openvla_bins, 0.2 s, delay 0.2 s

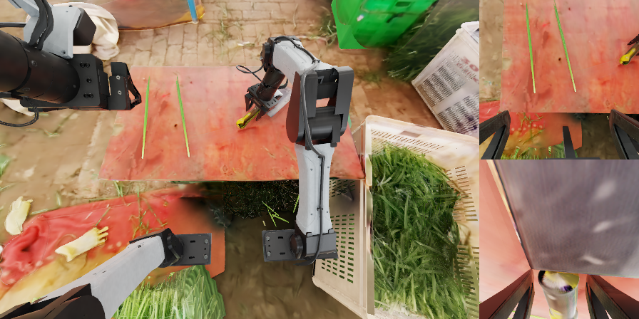R 53 -178 656, -33 46 82, 69 72 -13, 51. L -237 -111 308, -3 -12 99, 100 -2 2, 97. Camera 562, 2 -37 -93

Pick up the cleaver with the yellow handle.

152 120 104 137 134 124 134 128 128 128 128 128 128 255
